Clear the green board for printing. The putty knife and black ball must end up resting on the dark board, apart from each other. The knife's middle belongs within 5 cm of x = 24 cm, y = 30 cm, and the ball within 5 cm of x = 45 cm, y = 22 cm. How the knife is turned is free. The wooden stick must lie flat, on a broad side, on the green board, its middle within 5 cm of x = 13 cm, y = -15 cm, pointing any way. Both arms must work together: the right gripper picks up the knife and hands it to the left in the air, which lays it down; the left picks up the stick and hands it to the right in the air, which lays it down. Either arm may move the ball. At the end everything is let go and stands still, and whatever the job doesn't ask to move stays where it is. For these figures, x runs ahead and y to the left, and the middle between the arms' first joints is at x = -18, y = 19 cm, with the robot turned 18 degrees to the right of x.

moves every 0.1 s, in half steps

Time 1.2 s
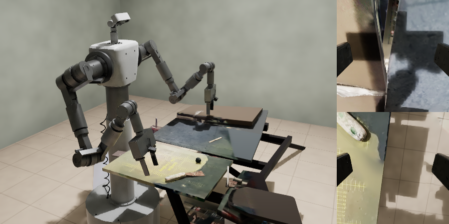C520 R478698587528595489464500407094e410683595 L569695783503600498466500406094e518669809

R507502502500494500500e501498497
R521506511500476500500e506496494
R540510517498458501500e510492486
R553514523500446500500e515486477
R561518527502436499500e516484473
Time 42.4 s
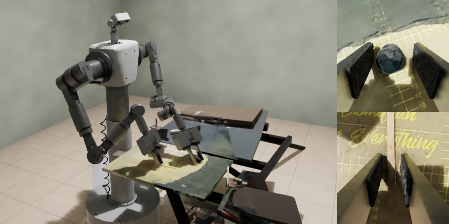C520 R486718636540590483462499407027e409688604 L539717644544575451425500434035e494666760

R500500500500500500516 L500500500500500500460
R500500500500500500500 L500500500500500500474
R501494491 L500500500500500500480
R501498496 L500500500500500500480
R500500500 L500500500500500500480
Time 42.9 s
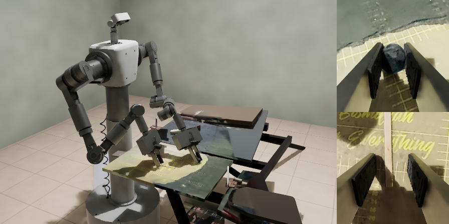C520 R486718636540590483462499407035e409688604 L539717643544575451425500434021e494666760

hold
hold
R500490500500500500540 L500490500
R500480500500500500540 L500480500
R500476500500500500540 L500476500
R500476500500500500520 L500476500
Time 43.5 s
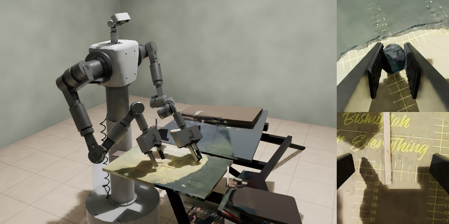C520 R486714636540590483462499408088e411687604 L539714644544575451425500434021e495666760

R500476500500500500506 L500476500
R501476502 L500474500
R501474502 L502476499
R500474500 L500476500
R502476499 L500476500
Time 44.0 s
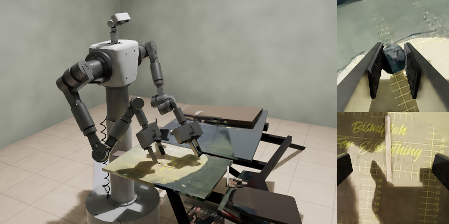C520 R486708636540590483462499408094e416686605 L540708644544575451426500433021e496665759

R502478499 L500476500
R501486502 L500486500
R501496502
hold
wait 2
L523504528501490502490e502510512
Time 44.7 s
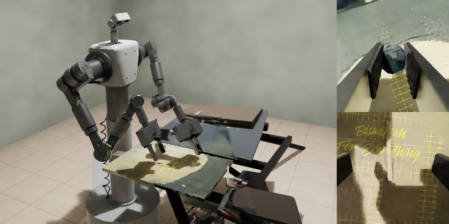C520 R486705636540590483462499408094e419685606 L540704645544575451426500433021e497665761

L579516607501464504490e506532545
L637526708503432503490e507556585
L661530791505410502490e504566611
L592516684502446499490e500540570
L574506692501446497490e498534571
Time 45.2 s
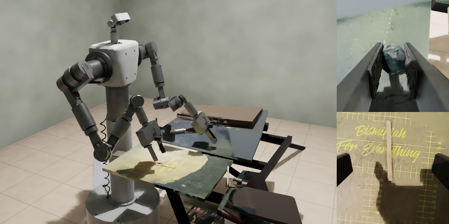C520 R486705636540590483462499408094e419685606 L569708695562577482473499404021e498675778

L580496743499428496490e497538584
L560500706502444495490e496528570
L518498579501480497490e498512529
L503500514
hold
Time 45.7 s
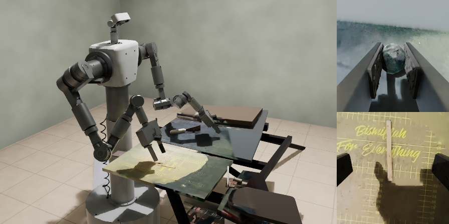C520 R486705636540590483462499408094e419685606 L578708726566575502503500400021e498680789

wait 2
L501510502
L501520502
L499524503
L499524503
L501520502e509500514
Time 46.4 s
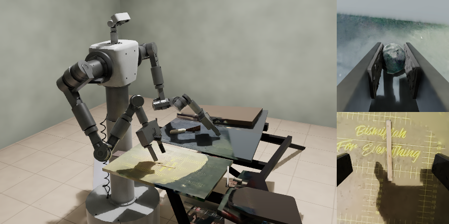C520 R486705636540590483462499408094e419685606 L578713726566575502503500400021e497681790

L501518502e511498513
L501514502
L500512500
L500508500500500500535
L500502500500500500535
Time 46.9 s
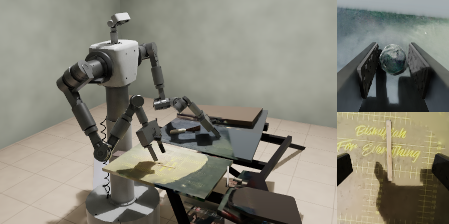C520 R486705636540590483462499408094e419685606 L578715726566575502503500400043e498681792

L500500500500500500523
hold
hold
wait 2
L500490500500500500539
L500478500500500500539
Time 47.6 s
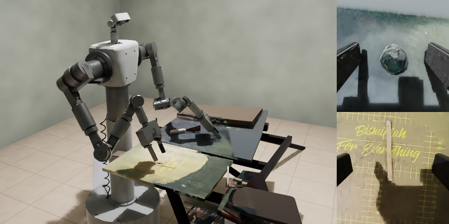C520 R486705636540590483462499408094e419685606 L578714726566575502503500400084e498681792

L500474500500500500521
L500474500
L502472499
L502472499
L499474498
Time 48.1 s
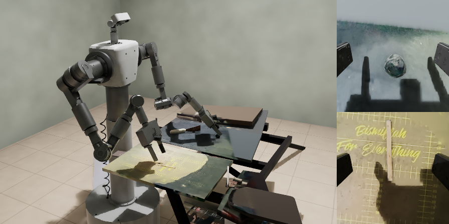C520 R486705636540590483462499408094e419685606 L578707726566575502503500400094e500679790

L499474498
L500474500
L500474500
L500486500e513492502
L500496500e512494504
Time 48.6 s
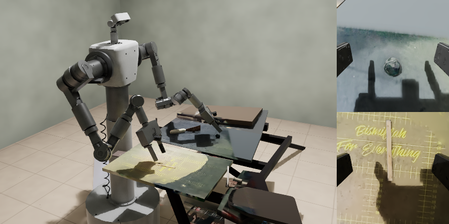C520 R486705636540590483462499408094e419685606 L578702726566575502503500400094e502678789

hold
hold
hold
hold
hold
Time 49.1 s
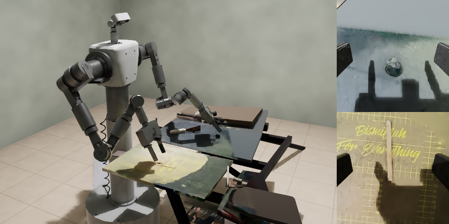C520 R486705636540590483462499408094e419685606 L578702726566575502503500400094e502677789

hold
hold
hold
hold
hold
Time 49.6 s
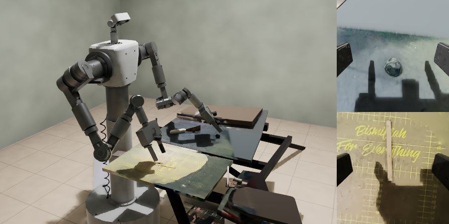C520 R486705636540590483462499408094e419685606 L578702726566575502503500400094e502677789

hold
hold
hold
hold
hold
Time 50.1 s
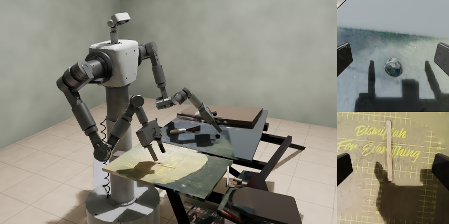C520 R486705636540590483462499408094e419685606 L578702726566575502503500400094e502677789

done
